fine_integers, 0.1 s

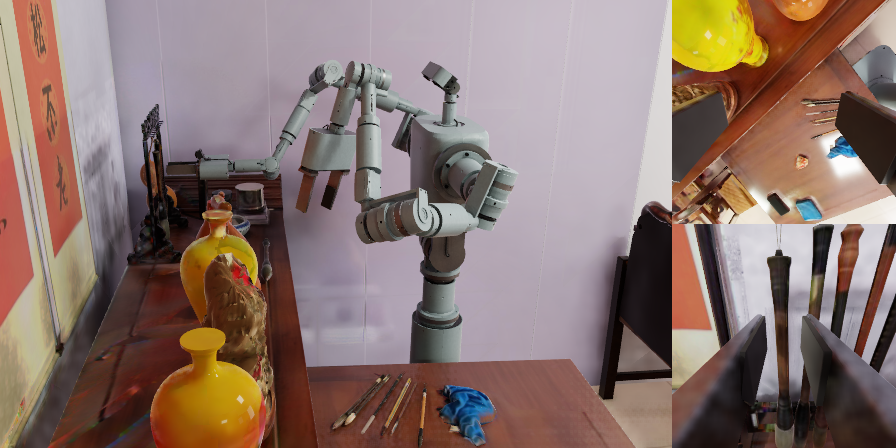R 819 -178 523, 100 1 0, 1 -100 0, 27. L 417 404 584, 28 1 -96, -66 -73 -20, 88. Camera 521 1836 1059, -10 -93 -34, -99 11 0
81892,-17771,52265,-22223,-94,-22121,2651,41721,40399,58429,-27936,11041,-3925,8756

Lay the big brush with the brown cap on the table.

82883,-17827,52183,-22327,-259,-22176,2632,41721,40407,58415,-27947,11030,-3917,8756
